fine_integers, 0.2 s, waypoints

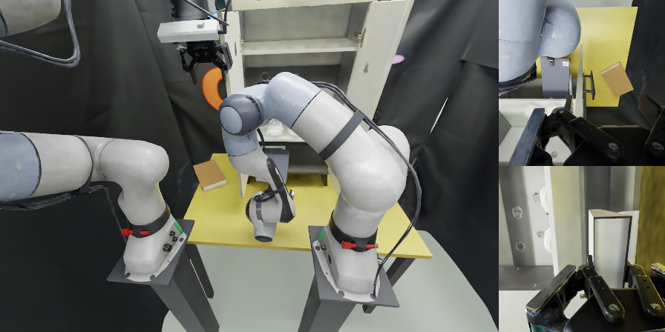R 406 -86 203, 99 -11 6, 7 2 -100, 38. L 245 113 708, 24 0 -97, 0 100 -1, 88. Camera -382 -82 862, 80 12 -59, 11 -99 -6
40593,-8620,20311,-10913,12483,-13026,3815,24545,11308,70771,-66,29037,-77,8800

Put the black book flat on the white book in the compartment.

47246,-8272,19758,-11384,12298,-12519,229,24546,11296,70767,-62,29037,-82,8784
